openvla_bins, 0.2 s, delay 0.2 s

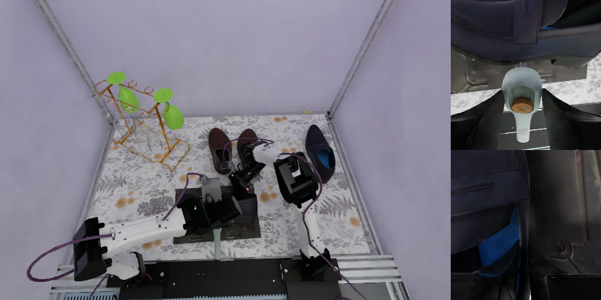R 39 203 986, -67 72 19, 19 -7 98, 8. L -33 234 841, 10 0 99, 99 -7 -10, 43. Camera 973, 0 -56 -83

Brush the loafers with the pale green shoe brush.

128 128 128 128 128 128 0 150 126 129 135 129 123 0
